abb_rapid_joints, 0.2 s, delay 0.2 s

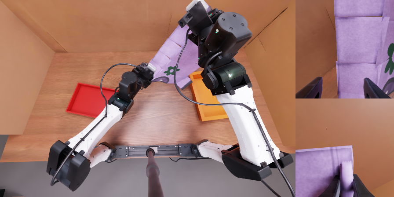R joints 22 86 101 -15 31 -57, 444 -171 532, 99 -17 1, -10 -54 84, 11. L joints -29 82 53 16 1 22, 402 22 291, 85 -49 -22, -53 -76 -37, 45. Camera 63 32 796, 33 -1 -94, -2 -100 0
T_ROB_R: MoveAbsJ [21.8,86.4,101.3,-14.5,30.9,-56.8], vmax, fine, tool0;
T_ROB_R: g_MoveTo 11.4;
T_ROB_L: MoveAbsJ [-29.3,82.3,53.4,16.1,0.5,22.3], vmax, fine, tool0;
T_ROB_L: g_MoveTo 44.6;

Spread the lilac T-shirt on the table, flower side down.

T_ROB_R: g_MoveTo 0.0;
T_ROB_L: MoveAbsJ [-28.6,86.0,58.0,15.9,2.7,20.9], vmax, fine, tool0;
